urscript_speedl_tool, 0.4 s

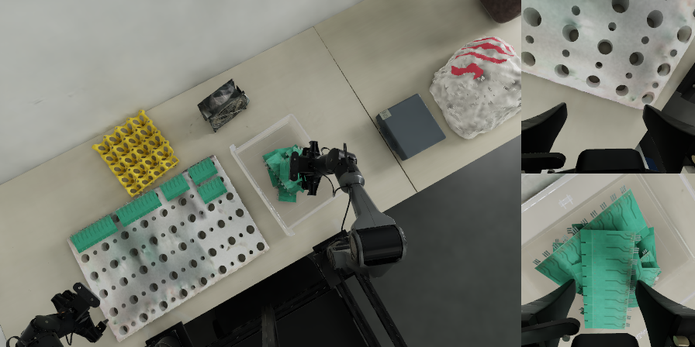R 135 1029 170, -33 94 4, 6 -3 100, 77. L -478 983 -240, 1 100 -1, 76 -2 -64, 99. Camera 1111, 0 99 15, 100 0 0

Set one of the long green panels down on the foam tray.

speedl(in_tool([0.000, 0.003, 0.000, -0.03, 0.00, 0.01]), a=5) # right
rq_move(126) # right
speedl(in_tool([0.000, 0.000, 0.000, 0.00, 0.00, 0.00]), a=5) # left
rq_move(0) # left
